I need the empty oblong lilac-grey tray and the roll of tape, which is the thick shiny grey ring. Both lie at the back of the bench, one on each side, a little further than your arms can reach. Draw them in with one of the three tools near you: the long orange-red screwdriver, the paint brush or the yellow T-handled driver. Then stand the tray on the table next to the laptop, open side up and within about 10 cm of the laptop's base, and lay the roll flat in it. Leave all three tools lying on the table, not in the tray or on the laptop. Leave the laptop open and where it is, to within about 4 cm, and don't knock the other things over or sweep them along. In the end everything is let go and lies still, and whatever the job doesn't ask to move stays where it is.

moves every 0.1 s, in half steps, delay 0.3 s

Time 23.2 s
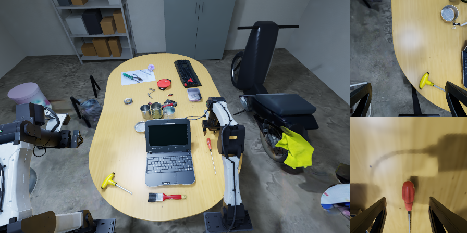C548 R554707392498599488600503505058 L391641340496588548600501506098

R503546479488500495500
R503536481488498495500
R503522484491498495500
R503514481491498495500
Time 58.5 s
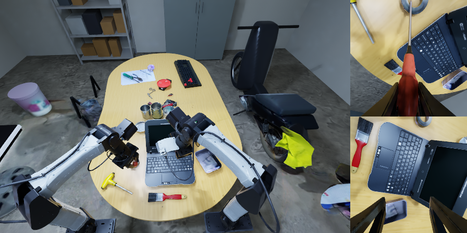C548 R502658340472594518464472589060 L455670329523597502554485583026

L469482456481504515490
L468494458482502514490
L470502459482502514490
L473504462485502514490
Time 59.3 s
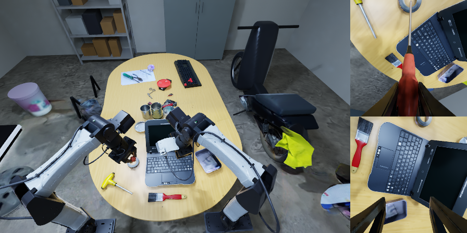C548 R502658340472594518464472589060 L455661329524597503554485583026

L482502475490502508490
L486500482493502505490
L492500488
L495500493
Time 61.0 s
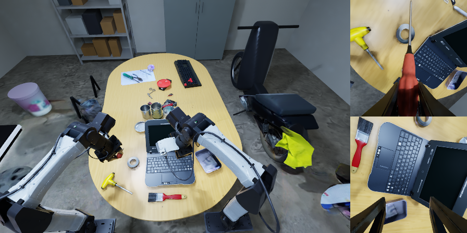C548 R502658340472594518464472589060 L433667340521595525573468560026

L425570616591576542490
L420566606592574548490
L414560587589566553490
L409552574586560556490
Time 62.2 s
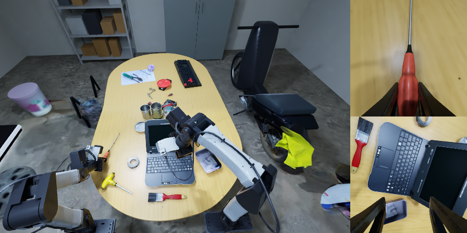C548 R502658340472594518464472589060 L397714357512569571599498486026

L503498506510504501534
L503496506508502500534
R490504502499504501500 L503496506508502500529
R482510505497506503500 L503496506508502500500
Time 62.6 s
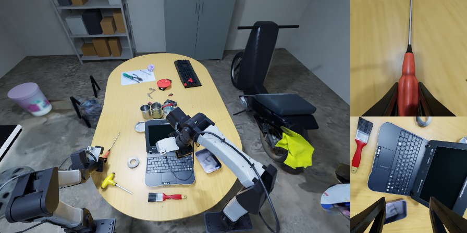C548 R502658340472594518464472589060 L397715358511568572599500484030

R451526512492512506539 L504496504507502498500
R423542520488518508539 L506496503
R386560521484522512521 L503482497501502499500
R362570518482524516500 L501472490
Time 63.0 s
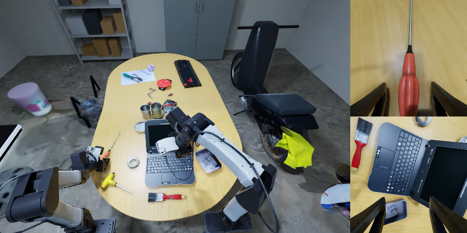C548 R501659341473594518466473590078 L397715358511567573599500484059

R349570515480528522500 L499444480499500499500
R342568514482530526500 L496422475496500499500
R341566512482534529500 L492400476490496499538
R341568512480534531500 L488388478486494498538
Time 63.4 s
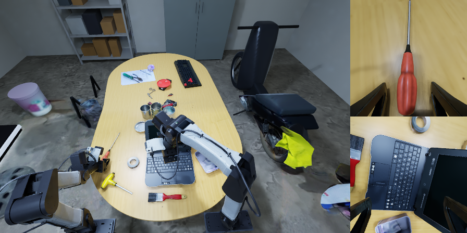C548 R484672344473596512475481595098 L397712357512567574599500484059

R351570516479536532500 L487380475479490497521
R359574521479536532500 L484380467471484496500
R385570526480534528500 L487392461469482496500
R401562526483530525500 L486404455467482495500
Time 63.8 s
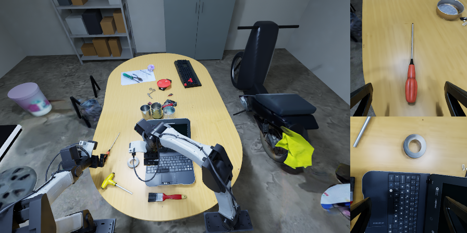C548 R462686346466594508492489599098 L394691357510565575599501486097

R427540521488522522500 L492436455470484494500
R444526514491516519500 L495458458477486496500
R462508506495508514500 L498484466481488497500
R470500503498504511500 L499494475486490498500
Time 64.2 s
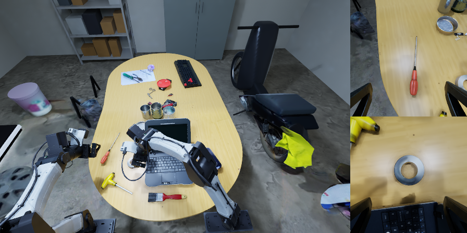C548 R449700351459591506508497600098 L392672356506571571600500492097

R477500498498502509500 L498490485493492499500
R480500498499500507500 L497484492
R481500497497500506500 L497482497
R483502495 L497482497
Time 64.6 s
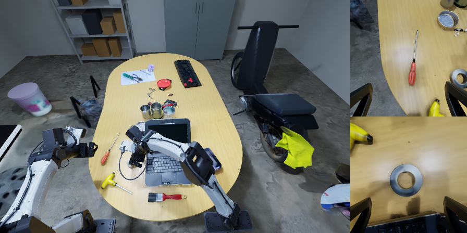C548 R447701352456590507512498599098 L392672352505576565600498495097

R486502495 L497482500
R491502495 L499490499
R494500495 L501494499
R496500496 L501496499
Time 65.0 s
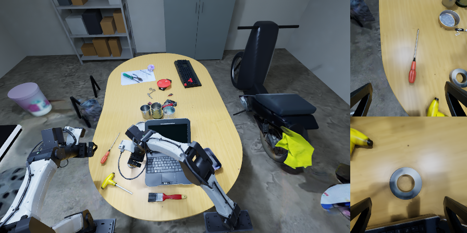C548 R445701352455589507513499599098 L391670352504576564600498497097

L500496500
hold
hold
hold
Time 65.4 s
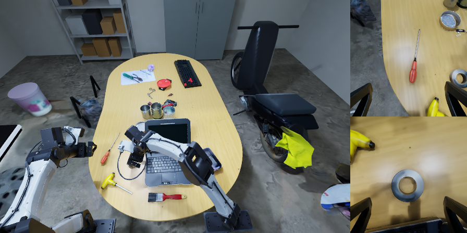C548 R444701351454589506513500599098 L391670351503576565600498498097

R500510506500510497491
R500518508500522494491
R495540509498536490494
R491558510498548485500
R485572508498548485500
R485576508498544485500
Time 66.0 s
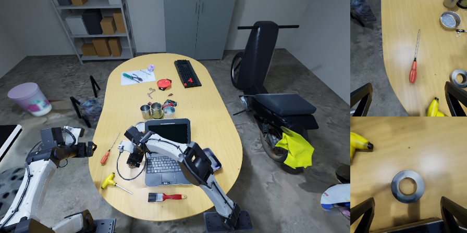C548 R444703351455589508519501598090 L391670351503576565600498498097

R493560510501532490500
R498540514503522494500
R502518515506514497500
R502506515504510498500
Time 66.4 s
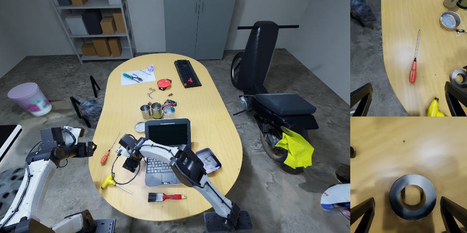C548 R440716350464593511537503593089 L391670351503576565600498498097

R505504512506506497460
R505504510506504497460
R506504508506504497460
R506504508503502497460
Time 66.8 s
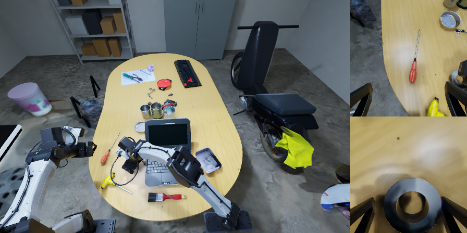C548 R440717351465593514541502591071 L391670351503576565600498498097

R506504508503502497460
R506504505503502497460
R507496504
R509490502
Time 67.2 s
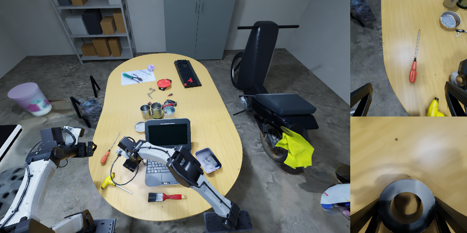C548 R440718351465593514542502591068 L391670351503576565600498498097

R514464494500494494490
R521442486498486493490
R544412475498472493490
R563390466498458493490
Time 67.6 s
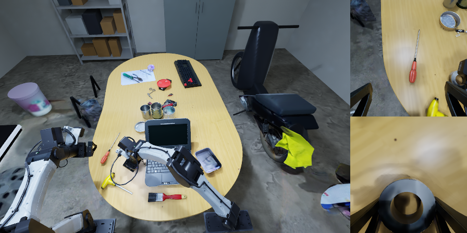C548 R440717351466593515542501591068 L391670351503576565600498498097

R603378466495454493490
R630374472493452496490
R658396492489462498490
R669420504489468498490
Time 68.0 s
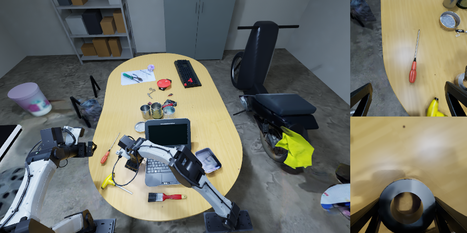C548 R446710347471595509528500596068 L391670351503576565600498498097

R672446504486474498490
R667456500486478501490
R664462494486480504490
R661462495488484508490
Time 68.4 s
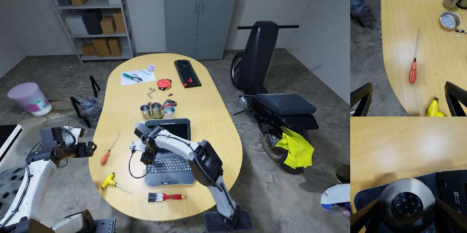C548 R468698350472596503518502598068 L391670351503576565600498498097

R658468492492486512490
R658474486494486513490
R655484484499486516490
R651490485504486517490
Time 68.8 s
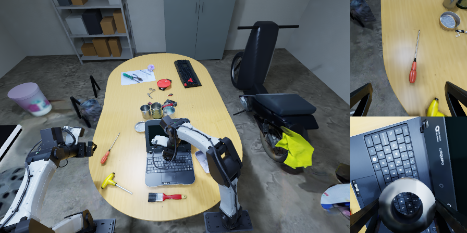C548 R498696355474596497516508598068 L391670352503576565600498498097

R641498484508486518490
R631504489514486518490
R609506490518486516490
R590506490519486515490
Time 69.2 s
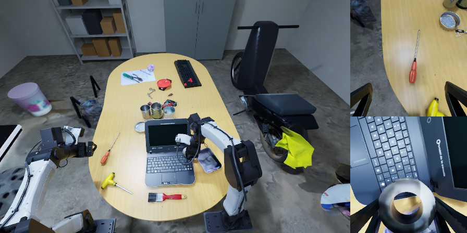C548 R526697357471596497517509598068 L391670352503576565600498498097

R558498490518486513490
R535494488516486512490
R512486487512488511490
R499484483506492511490
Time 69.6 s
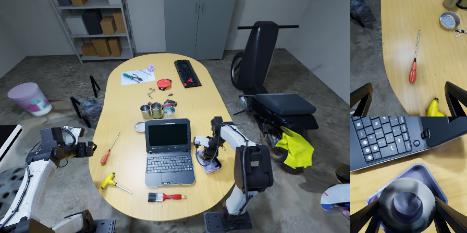C548 R545702357468595502517503599068 L391670352503576565600498498097

R493480483503494511490
R491480481502496510490
R491482481502498510490
R492482479502498510490
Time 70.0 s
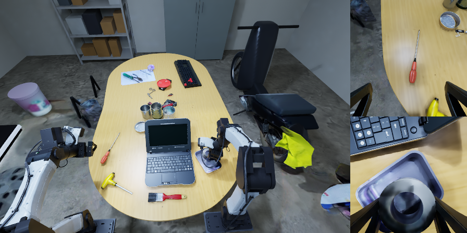C548 R548702358468595505513499599068 L391670352503576565600498498097

R492482479499498510490
R492482482500498508490
R494490486497498506490
R495498488
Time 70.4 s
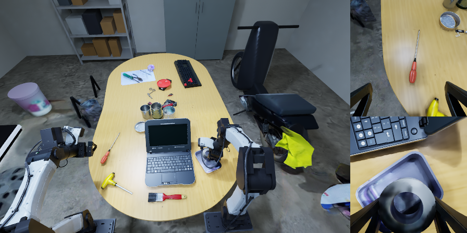C548 R548701357466594506513498599068 L391670352503576565600498498097

R498502490
R500502494
hold
hold
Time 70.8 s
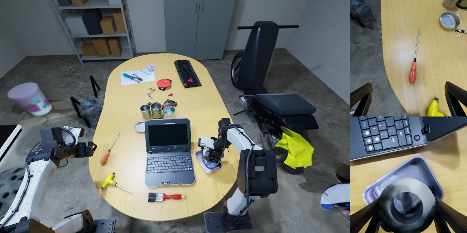C548 R547700356463593506512499599068 L391670352503576565600498498097

hold
hold
R503508500501490499490
R504516498504480498490
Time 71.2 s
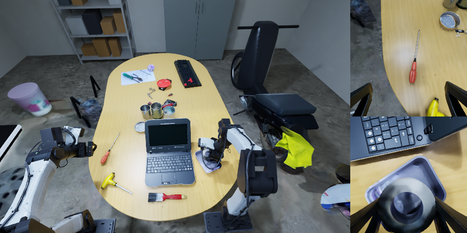C548 R547700356463593505512499599068 L391670352503576565600498498097

R504536496504472498490
R505556491501466499490
R504574493499470499490
R504582498499476499490
R503570503500486500490
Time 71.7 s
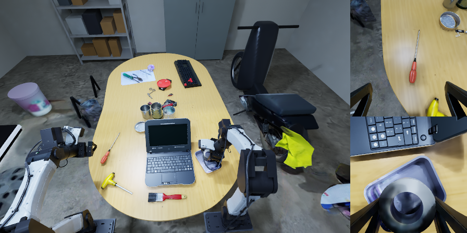C548 R547701355463593504503497600068 L391670352503576565600498498097

R502556507503492500490
R502538510
R500528508
R500520506
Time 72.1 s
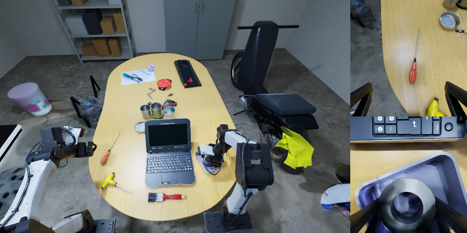C548 R547713352463593497492500600068 L391670352503576565600498498097

R500518503
R501516501497500500514
R501514501496500499511
R500514500496500499509
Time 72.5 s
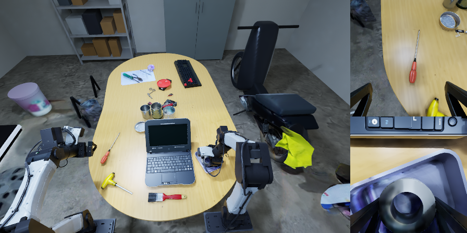C548 R547714353463593499491498600068 L391670352503576565600498498097

R500514500
R501512501
R500506503
R500494500
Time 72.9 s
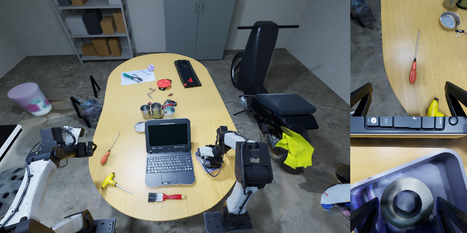C548 R547715353463593498491499600078 L391670352503576565600498498097

R501482499499500499500
R501456496499504499500
R501430493497506497500
R505396483501522496521
